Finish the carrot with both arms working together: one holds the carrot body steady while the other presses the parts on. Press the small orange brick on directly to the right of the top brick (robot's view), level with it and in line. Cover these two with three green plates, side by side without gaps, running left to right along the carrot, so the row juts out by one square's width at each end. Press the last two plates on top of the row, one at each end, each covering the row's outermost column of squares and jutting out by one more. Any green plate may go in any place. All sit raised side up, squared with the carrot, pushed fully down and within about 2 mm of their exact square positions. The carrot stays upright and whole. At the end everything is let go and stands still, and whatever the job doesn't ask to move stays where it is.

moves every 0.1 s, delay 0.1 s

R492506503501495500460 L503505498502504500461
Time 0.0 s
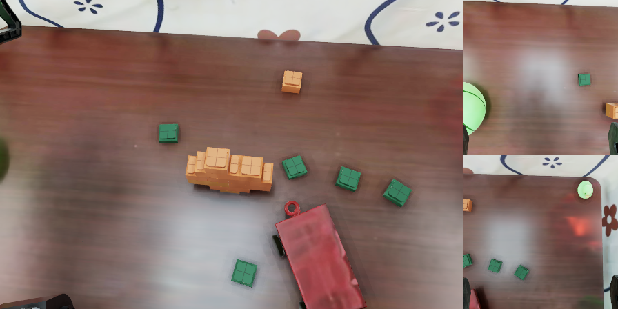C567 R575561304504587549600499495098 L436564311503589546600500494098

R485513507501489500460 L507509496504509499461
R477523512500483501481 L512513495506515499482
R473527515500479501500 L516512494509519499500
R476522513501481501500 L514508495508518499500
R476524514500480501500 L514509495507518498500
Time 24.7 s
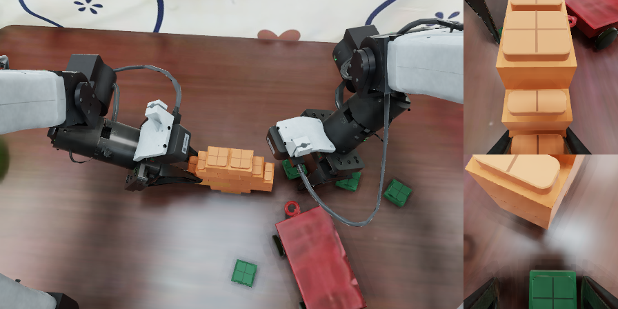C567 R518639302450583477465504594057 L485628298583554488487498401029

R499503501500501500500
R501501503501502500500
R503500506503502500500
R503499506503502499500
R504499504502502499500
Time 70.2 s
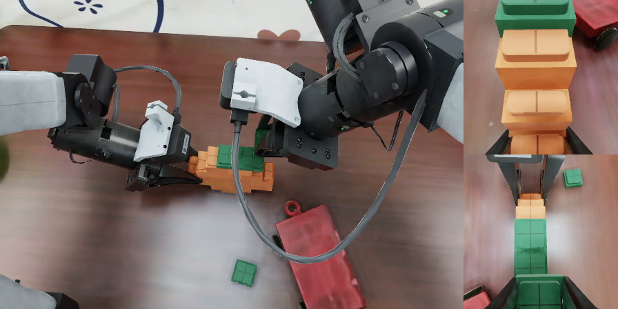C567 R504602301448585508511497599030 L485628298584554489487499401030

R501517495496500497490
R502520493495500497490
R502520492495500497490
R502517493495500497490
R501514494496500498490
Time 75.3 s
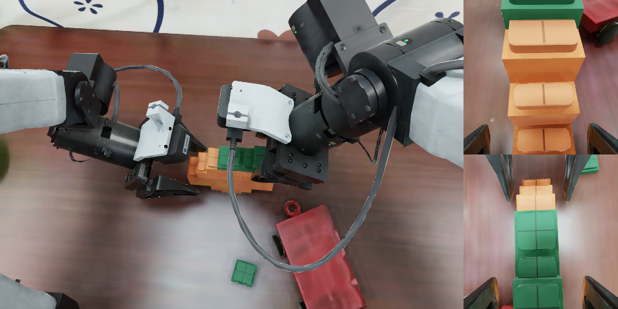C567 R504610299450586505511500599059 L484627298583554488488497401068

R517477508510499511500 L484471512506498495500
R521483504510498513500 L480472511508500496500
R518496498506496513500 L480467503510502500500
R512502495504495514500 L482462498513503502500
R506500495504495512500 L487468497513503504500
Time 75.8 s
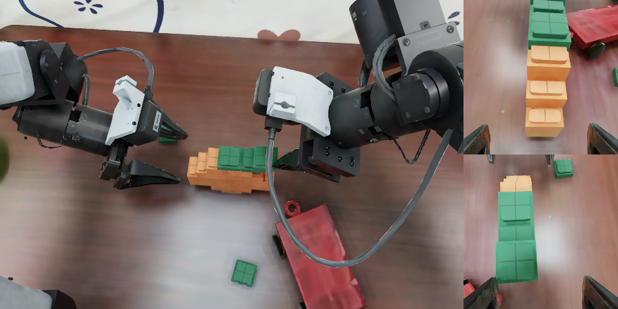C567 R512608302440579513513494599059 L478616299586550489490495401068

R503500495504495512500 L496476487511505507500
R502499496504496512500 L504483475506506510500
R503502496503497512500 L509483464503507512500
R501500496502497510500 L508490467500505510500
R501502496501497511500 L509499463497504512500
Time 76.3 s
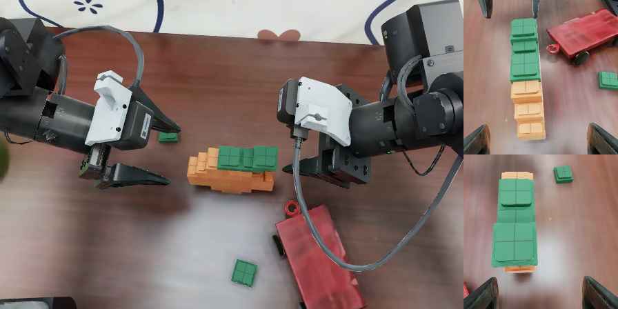C567 R514610301431571514512493599059 L480604292581558490483507402068

R502506496501497513500 L511505459496504514500
R503511495500497514500 L514504453497504516500
R501508495499497511500 L507505467498501513500
R500505495500497512500 L505515469497500513500
R500504497502497513500 L506526468497501515500
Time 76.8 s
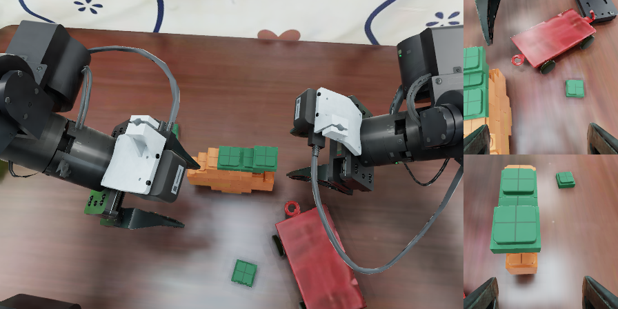C567 R516614301422561513512493599059 L486604278572568485474506404068

R502507495501497515500 L509530460497502516500
R501504495501497512500 L503522473498499513500
R496505491498498507500 L505526478497497513500
R491508489496498503500 L511531480499497513500
R490514486493499501500 L514536474498498514500
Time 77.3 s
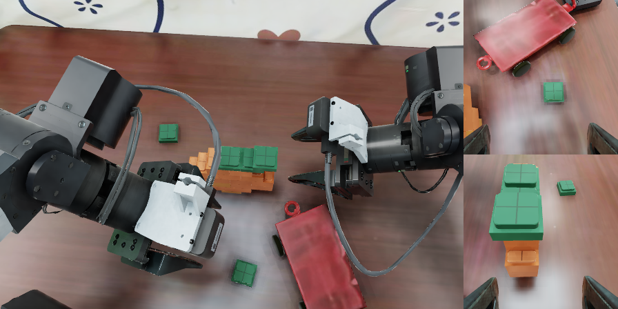C567 R516618300417555512511495599059 L493612267562576481466505406068

R492511489493499501500 L513537478497496514500
R496507492494500501500 L511536485496494513500
R498503496497500500500 L507533490496494512500
R498502496 L504530492496494512500
R499502496 L502526493498495510500
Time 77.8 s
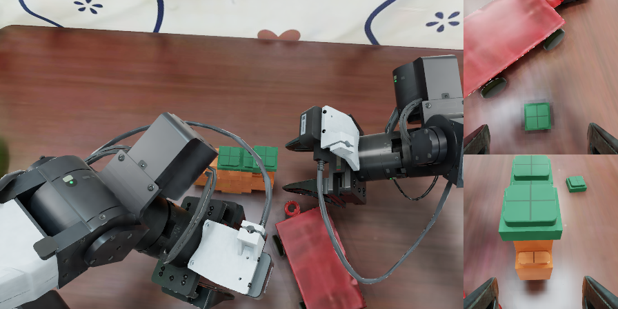C567 R515620298417555509511499599059 L500621261555581479466499406068

R499501497 L501523494499496508500
R499501497 L498519496500496507500
R499501497 L495518499501497507500
R499500498 L493518501502497506500
L492519503503497506500
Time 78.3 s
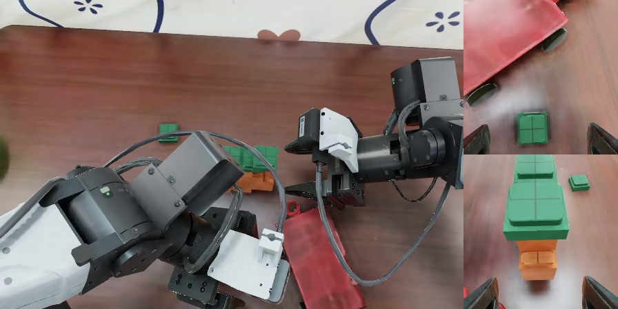C567 R514620297417555509510500599059 L502624260552583480467497405068

L492519502503497505500
L492518503503497505500
L492516501502498505500
L493513500502498505500
L493511500502499504500
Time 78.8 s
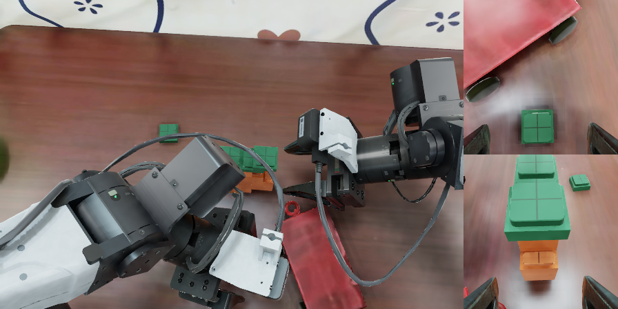C567 R514620297417555509510500599059 L502627261551584482469498405068

L493510499502499504500
L493510499501499504500
L493510499501499504500
L495508499501499503500
L497505500
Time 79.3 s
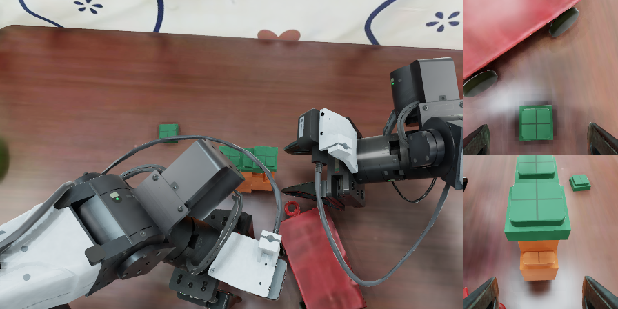C567 R514620297417555509510500599059 L500629261549586483470498405068

L498502500
hold
hold
hold
hold
R497511495497500500500 L502508500500500500489
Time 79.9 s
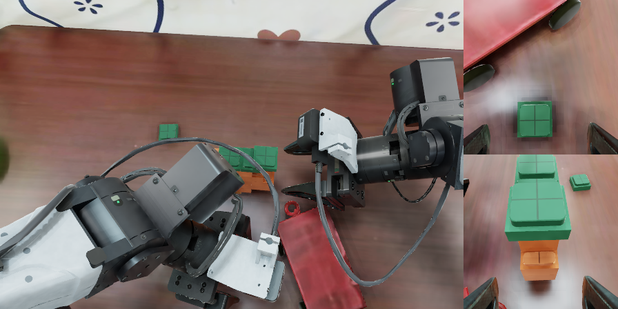C567 R514620297417555509510500599059 L500630261548586484470498405068

R495522490494500499500 L503517500500500501489
R496522489493500498500 L501517498499500502494
R493523492493500498500 L500519498498500503500
R490521499497500498500 L503518500
R492520498496501498500 L502515500
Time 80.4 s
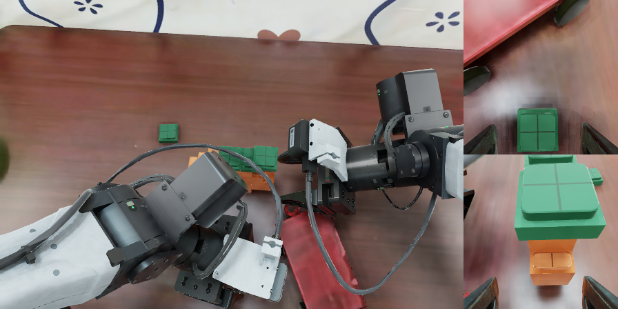C567 R510626295417555506508501600059 L502637262548586484470499405058

R494519496494501497500 L501510498
R494517497496501497500 L504505499500500499500
R496515499497501498500 L504503499
R498510500498502499500 L500503498
R499506502 L499502498
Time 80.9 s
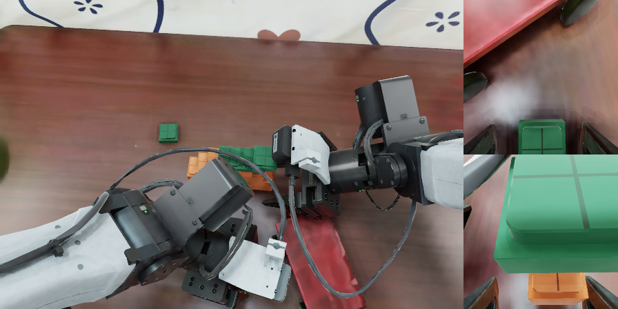C567 R507628295417556505508503600059 L503638261549586484470500405058

R498503503500501500500
R497501505
R497500506502500500500
R496498508503500500500
R497499508
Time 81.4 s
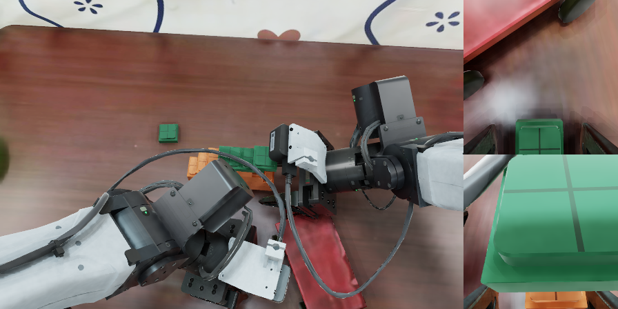C567 R506628296417555505508502600059 L502639261549586484470499405058

R498499507
R499500507
R500500507
R500500507
R500500507
R500500507
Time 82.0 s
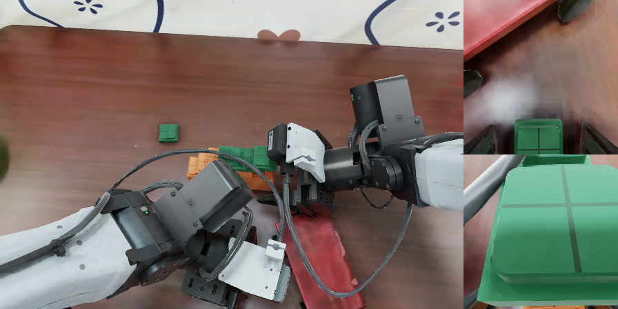C567 R506628296417555506508501600059 L502639261549586484470499405058

R500500505
R500500504
R500500502
hold
hold
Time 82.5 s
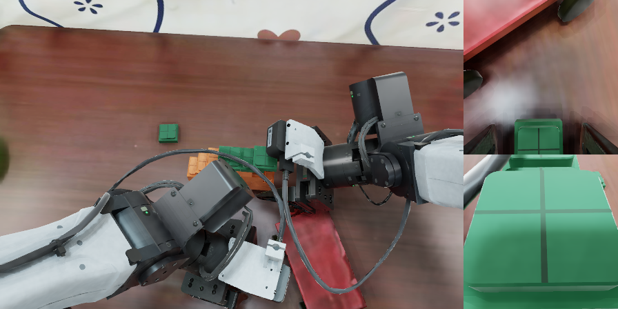C567 R506628298417555507508500600059 L502639261549586484470499405058

hold
R500500500500500501460 L501500500500501500460
R500500500500500501460 L501500500500501500460
R500500499499500500462 L501499501500501500462
R500500499499500500471 L501499501500500500470
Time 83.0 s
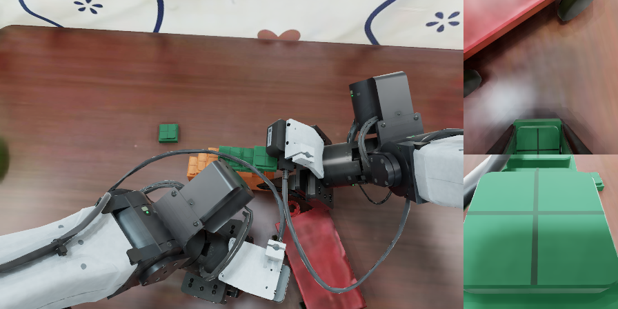C567 R506628298417555507508500600029 L502639261548586483470499405030

R500500499499500500472 L501499501500500500470
R500500499499500500472 L501499501500500500470
hold
hold
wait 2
L500478506501500496490
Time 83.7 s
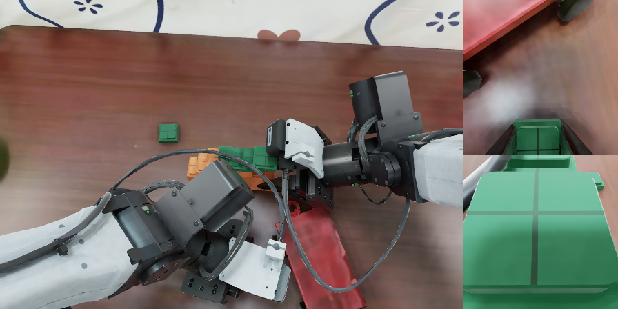C567 R506628298417555507508500600029 L502639261548586483470498405030

L499458511503500493490
L494439515505500491490
L489429517507500490490
L483432520506500492490
L482436525507500493490
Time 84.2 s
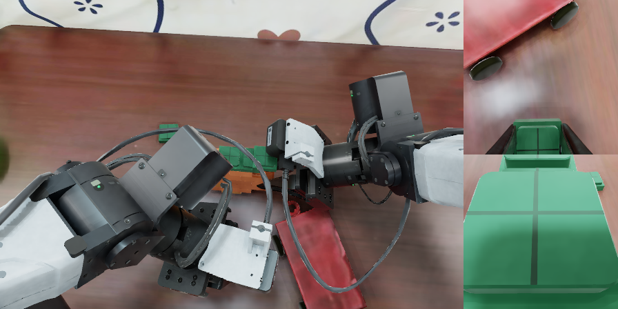C567 R506628298417555507508500600029 L495620264549586483474496404030

L486451534506499494490
L490463539505499495490
L492475537503499497490
L493482538502499497490
L494483540503498497490
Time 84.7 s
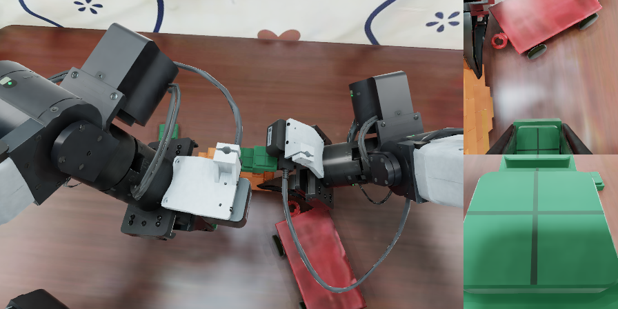C567 R506628298417555507508500600029 L490607279551585488480498402030

L494484542503497497490
L497490541503496497490
L499496537503495497490
L499500530502495498490
L500499528503495498490
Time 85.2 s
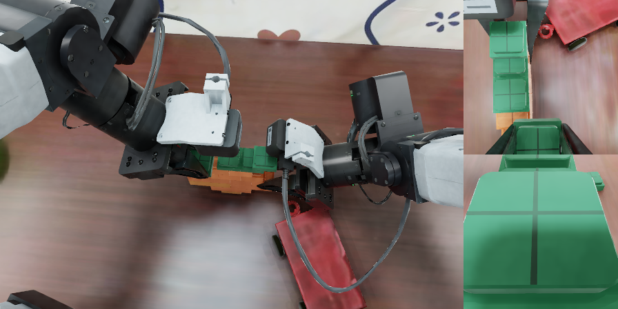C567 R506628298417555507508500600029 L489606295552585491487498401030

L500497523503496497490
L499500513502497498490
L499503506501498499490
L499504502
L498507499500499501490
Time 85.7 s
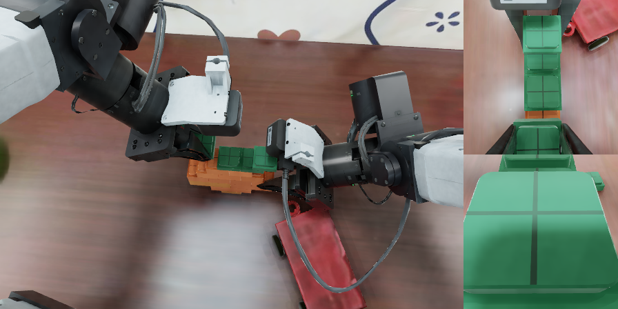C567 R506628298417555507508500600029 L490607299553585494489500401030

L497510496
L496513495498500502490
L496514494497500502490
L496512495498499502490
L496510496
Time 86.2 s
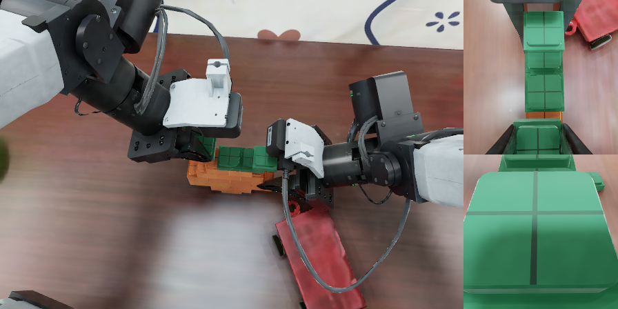C567 R506628298417555507508500600029 L489609298552585493489499401030

L496507497
L496505497
L496505497
L496506497
L497504498
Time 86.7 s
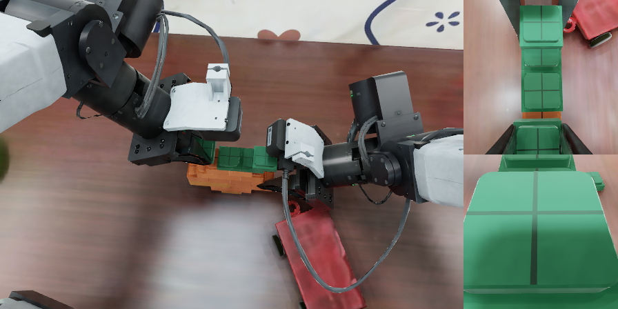C567 R506628298417555507508500600029 L489611298552585492489498401030

L498501499
hold
hold
hold
hold
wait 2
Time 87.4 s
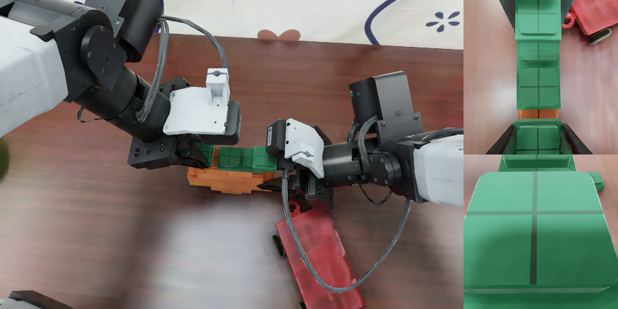C567 R506628298417555507508500600029 L489611297551586492489498401030

hold
hold
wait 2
L501502500
L503503499500502500490
L503504498
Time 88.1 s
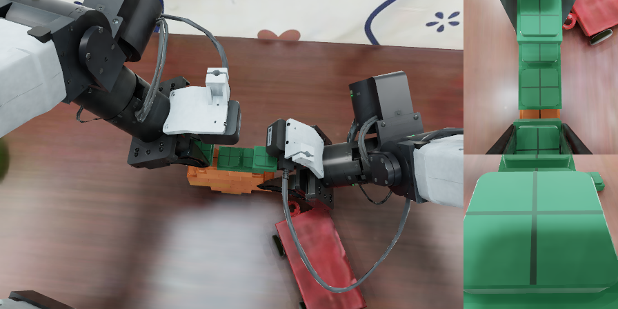C567 R506628298417555507508500600029 L489611298551586493489498401030

L504504498
L504504498
L504504498
L503503498
L502503498
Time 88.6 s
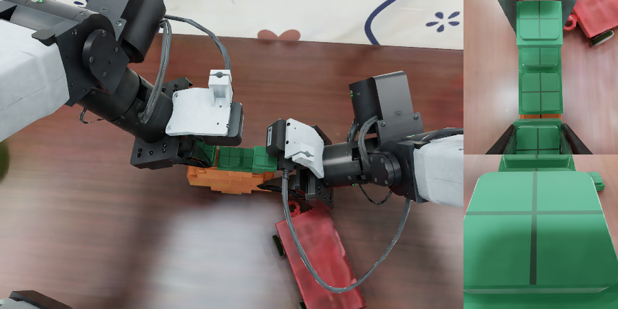C567 R506628298417555507508500600029 L490611298552585493488499401030

L502503499
L502503499
L501503499
L501503499
L500503500
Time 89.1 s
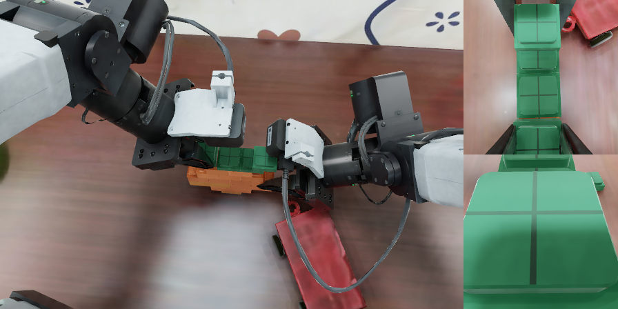C567 R506628298417555507508500600029 L490611297552585493488499401030

L500503500
hold
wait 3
R501501500 L500503499500500501490
L499506497499499502490
L498506497
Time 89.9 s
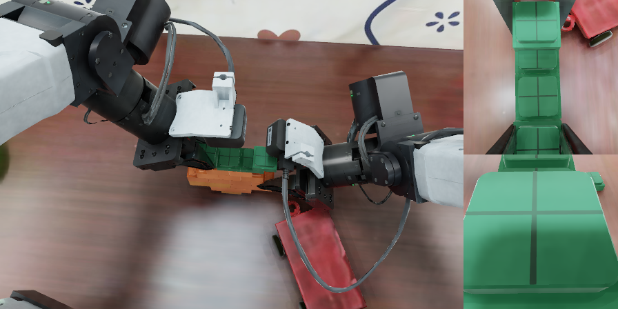C567 R506628298417555507508500600029 L490612297551586492488498401030

L498506496
R501502499 L496509495498500503490
R501502499 L494510494497500505490
R502503499499501499490 L493511499499500506490
R502504498 L492513505501499507490
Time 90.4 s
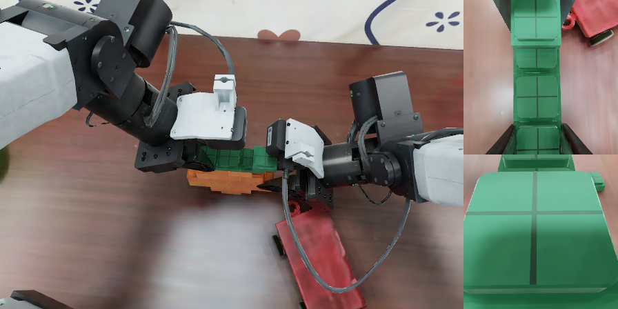C567 R506628298417555507508501600029 L490613297551586492489498401030

R502505498 L490515494496500507490
R502505498 L490517484492500508490
R502505498 L489518480490501508490
R502504498 L492514486493501506490
R502504499 L494511491495500505490
R501503499 L495510494497500504490
R501503499 L496508496498500503490
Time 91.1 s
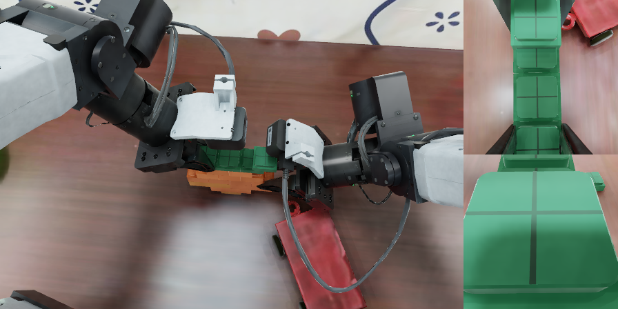C567 R506628298417555507509501600029 L490613297551586492489498401030

R501502499 L496507498499500503490
R501502499 L496507498499500503490
R501502499500500499490 L498505498499500502490
R501501500 L499503500500500501490
R500500500500500500490 L500501501501500500490
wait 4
L500501500500500500528
L500501500500500500529
L500501500500500500523
hold
hold
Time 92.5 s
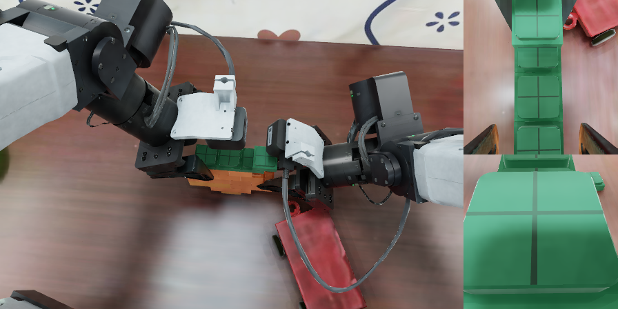C567 R506628298417555507509501600029 L490613297551586493489498401057

hold
L496485501502500499500
L491470502503499498500
L486460504505499496500
L485452511509500494500
L479463517508500494500
L475476521505501495500
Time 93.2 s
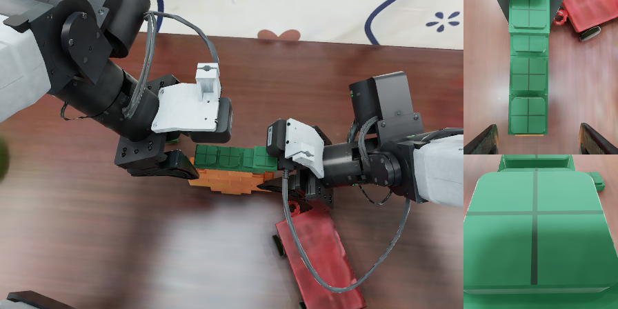C567 R506628298417555507508501600029 L483605297551586492492496400057

L476496524503500496500
L481512526503500496500
L485518522502500497500
L486521523502499497500
L486525522501499497500
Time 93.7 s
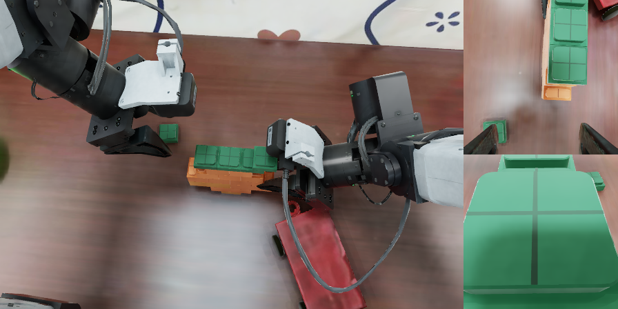C567 R506628298417555507508501600029 L475612307551586495496496400057

L486526522501498497500
L487524522501498497500
L488519521502498497500
L490516520502498497500
L492511518502498496500
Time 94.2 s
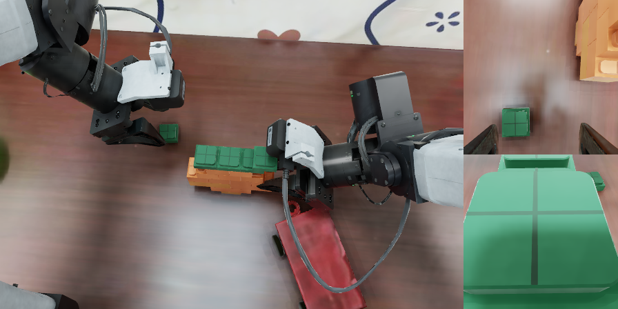C567 R506628298417555507508501600029 L470622315551586497500497400057

L493508515502499496500
L495502512503500497500
L498501509503500497500
L500501507503501498500
L501503505
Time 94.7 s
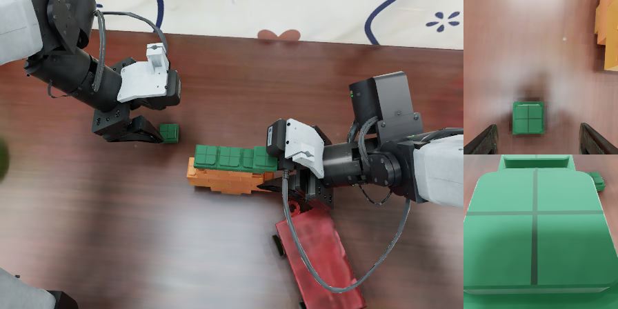C567 R506628298417555507508501600029 L469626318552586498501497400057

L501505502
L502507500
L502508499500501499500
L501506499
L501503499
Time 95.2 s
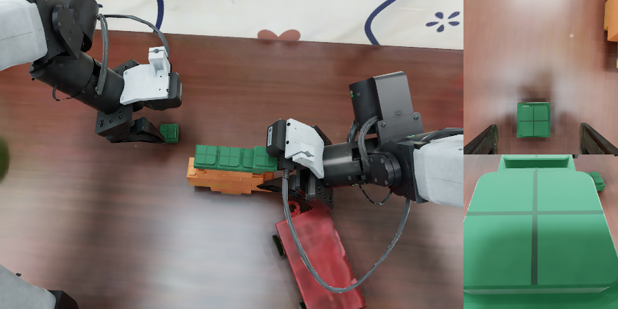C567 R506628298417555507508501600029 L469629318552586499501498400057

hold
hold
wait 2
L503510499498501500500
L505519497497501500500
L506524495495501500500
